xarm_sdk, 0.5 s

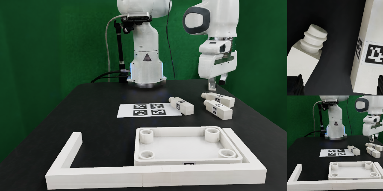R 304 215 85, -1 0 -100, -65 76 0, 49. Camera 1021 -97 274, -95 7 -29, 9 100 -2
arm.set_servo_cartesian([304.4, 214.6, 84.9, 179.9, -0.4, -139.6])
arm.set_gripper_position(521)

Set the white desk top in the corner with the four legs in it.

arm.set_servo_cartesian([270.1, 243.6, 68.2, 180.2, -0.2, -146.6])
arm.set_gripper_position(529)
